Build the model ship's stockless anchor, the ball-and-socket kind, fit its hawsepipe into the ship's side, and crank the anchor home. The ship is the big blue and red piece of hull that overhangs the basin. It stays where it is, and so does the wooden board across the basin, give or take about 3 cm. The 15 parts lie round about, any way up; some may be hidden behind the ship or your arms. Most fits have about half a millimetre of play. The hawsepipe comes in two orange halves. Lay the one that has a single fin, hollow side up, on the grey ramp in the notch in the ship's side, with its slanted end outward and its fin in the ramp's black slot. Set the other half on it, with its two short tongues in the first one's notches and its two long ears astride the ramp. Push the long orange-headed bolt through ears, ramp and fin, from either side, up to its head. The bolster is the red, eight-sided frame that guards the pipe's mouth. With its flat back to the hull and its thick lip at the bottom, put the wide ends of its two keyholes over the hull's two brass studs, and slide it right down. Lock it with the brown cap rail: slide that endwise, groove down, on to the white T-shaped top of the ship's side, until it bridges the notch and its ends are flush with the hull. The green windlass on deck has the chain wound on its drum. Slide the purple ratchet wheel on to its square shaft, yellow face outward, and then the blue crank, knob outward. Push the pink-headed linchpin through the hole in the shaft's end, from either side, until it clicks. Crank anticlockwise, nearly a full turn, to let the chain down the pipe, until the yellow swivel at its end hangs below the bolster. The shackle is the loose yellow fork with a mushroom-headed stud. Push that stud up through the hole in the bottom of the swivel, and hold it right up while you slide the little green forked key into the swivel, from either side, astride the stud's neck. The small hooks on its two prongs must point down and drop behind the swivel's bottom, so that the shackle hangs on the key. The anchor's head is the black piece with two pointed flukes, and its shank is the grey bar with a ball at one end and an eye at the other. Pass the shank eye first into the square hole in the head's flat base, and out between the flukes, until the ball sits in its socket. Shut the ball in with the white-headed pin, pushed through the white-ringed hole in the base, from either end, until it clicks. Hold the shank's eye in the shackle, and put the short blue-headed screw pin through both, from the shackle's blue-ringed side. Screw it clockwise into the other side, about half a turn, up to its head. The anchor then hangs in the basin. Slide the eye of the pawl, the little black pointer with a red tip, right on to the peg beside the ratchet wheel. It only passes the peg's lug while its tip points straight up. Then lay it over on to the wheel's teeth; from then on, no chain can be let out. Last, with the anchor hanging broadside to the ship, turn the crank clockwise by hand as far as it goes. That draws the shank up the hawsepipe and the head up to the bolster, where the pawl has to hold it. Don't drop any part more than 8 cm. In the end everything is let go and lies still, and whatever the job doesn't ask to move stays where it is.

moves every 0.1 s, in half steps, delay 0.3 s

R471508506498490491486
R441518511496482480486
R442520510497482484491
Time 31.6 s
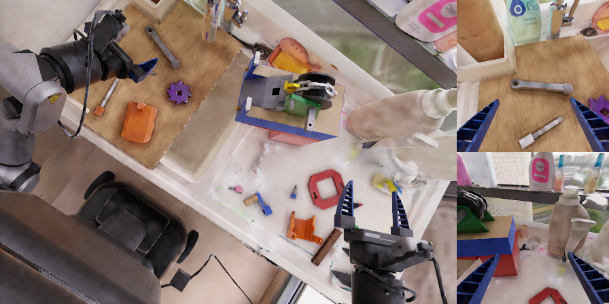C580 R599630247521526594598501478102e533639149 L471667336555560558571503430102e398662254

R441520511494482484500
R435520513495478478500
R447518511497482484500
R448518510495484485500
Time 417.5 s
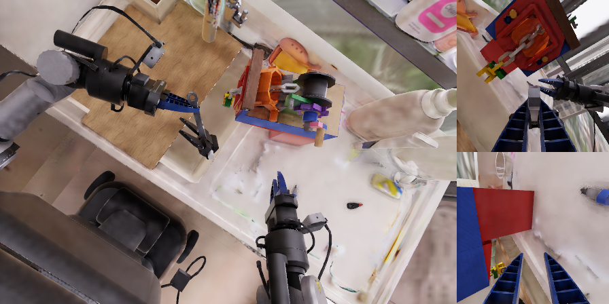C580 R560672252515561578499579439031e549596137 L506654291596508474491419442012e389656268

R526504475498486467500 L500506484537508500490
R525504476498486467500 L500504484537508500490e501500502
R525508476497486466500 L501504486537508500490e503500500
R520510477497488466500 L502502487537506503490
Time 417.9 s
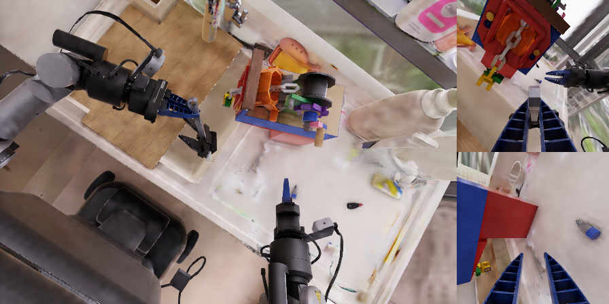C580 R567672247522557579527574439031e545596133 L507655289595513472486438423012e389656269

R520512477497488466500 L504500486536506506490
R517514480498486467500 L507498486536506509490
R518516482497486466500 L509496489536506511490
R517520483496488467500 L515494490536506514490
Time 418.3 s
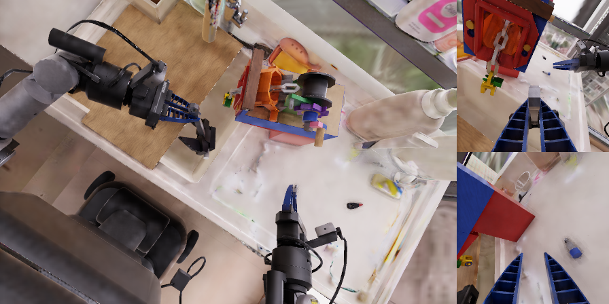C580 R571674243528552581552562442031e540600129 L507656287594522473483461409012e389655271

R515522487496488467500 L518492490536506517490
R513524491497486466500 L522486492534508521490
R513526491497486466500 L525484495531508524490
R509516495499494483500 L516488497517506514490
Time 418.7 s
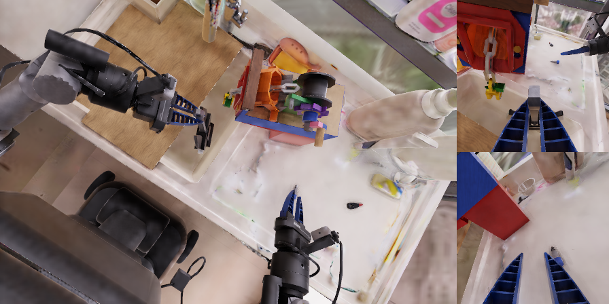C580 R575677239532547582572544447031e534607126 L509655286590537478483484403012e391653277

R507514496498496486500 L505494496507504505490
R507516499497490479500 L499504498
R507518496497492479500 L500504500
R504510499499496490500 L498506501
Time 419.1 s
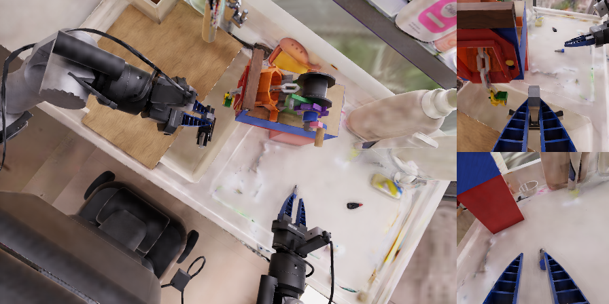C580 R578681237534542584583527452031e528615126 L513652285584550481480498402012e398648286

R503506500501498492500 L498506501
R506508500500496487500 L497506500
R504510499498494486500 L497506500
R506510500497494487500 L497504500
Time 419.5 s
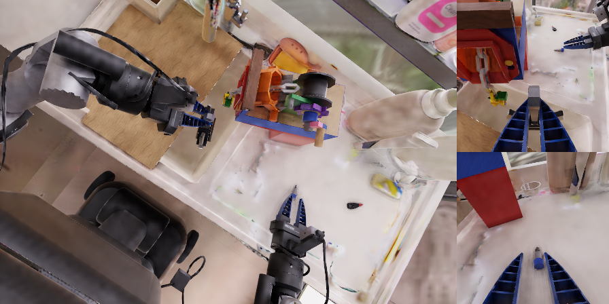C580 R579684237535540585588516456031e525620126 L513652285584551481479498402012e399648287

R506510500498496488500 L497504500
R503506500501498492500 L497506500
L498506501
L498506501
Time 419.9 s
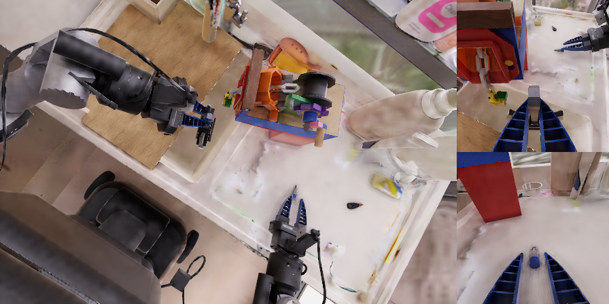C580 R580686236535538586591506459031e522624127 L513652285584551481479498402012e399648287

L497506500
L497504500
L497504500
L497504500
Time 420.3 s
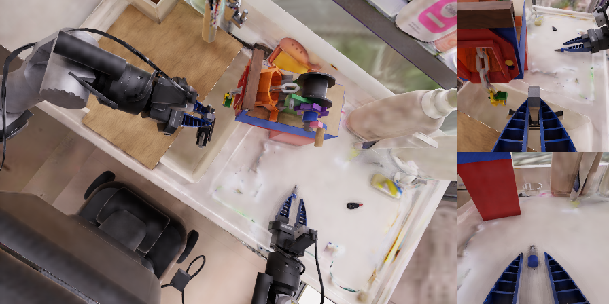C580 R580687236536537586591504460031e520626128 L513652285584551481479498402012e399648286

L497504500
L497506500
L498504501
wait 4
R500504503 L507532505
R500510503497500497500 L515560511
R498510504 L512556508
R498510501 L512552508497496500490
R498510501 L516560510
R498508501 L512554505
R498506501 L512552505
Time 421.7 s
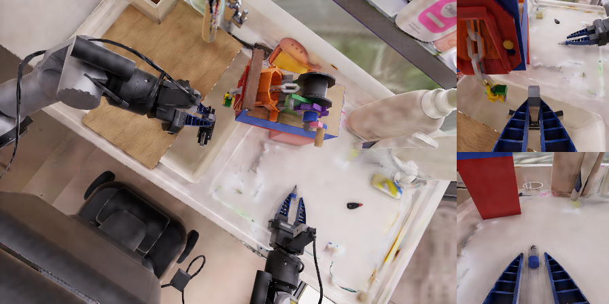C580 R580688237536537586592502460031e520627128 L515662287584551482480498402012e398650284

R497508500500498500500 L516560510
R497508500 L512554505498498501490
R500506500 L512552505
R500506500 L518560509
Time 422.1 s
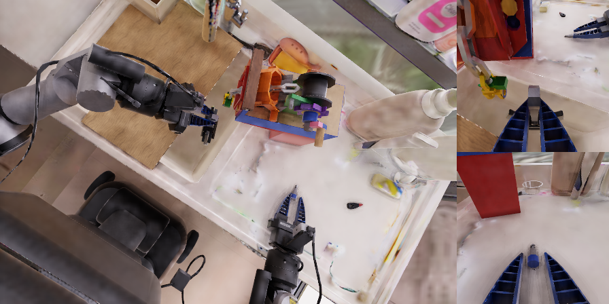C580 R580689237536537586592502460031e520628129 L518673290584551483481499402012e399652280

R500508500 L514554507
R500512497 L519542513
R499514496 L524534522499498498490
R498516494 L518526518
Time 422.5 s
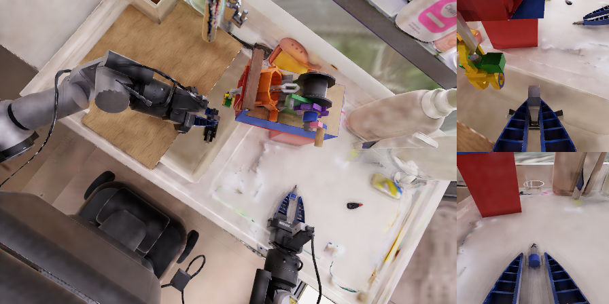C580 R580689237536536586592502461031e520629129 L520685292584552483482498402012e401654278

R500500500500500500500 L500500500
R500500500 L500500500
R499498498
R499496498 L504500502
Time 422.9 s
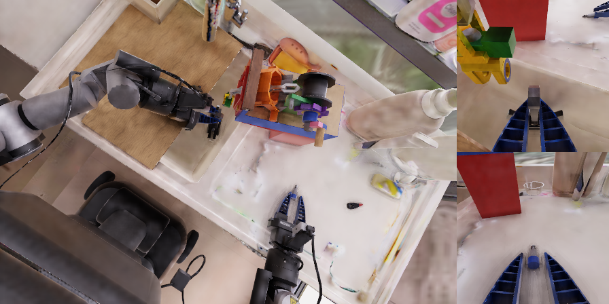C580 R580689238536536586592502461031e519629130 L523691295584551484483498402012e405654278

R500496500e505492496
hold
hold
hold
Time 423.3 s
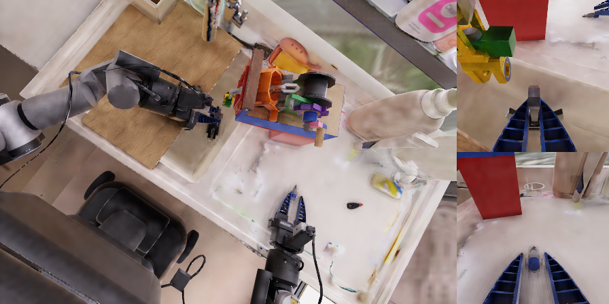C580 R580688238536535587592502461031e520629129 L523691295584552484482498402012e405654278

hold
R497504497493502504500 L508500509
R496508495487502506500 L513500518
R492508497485500505500 L515498527
R492510497488500505500 L514498525502500499490
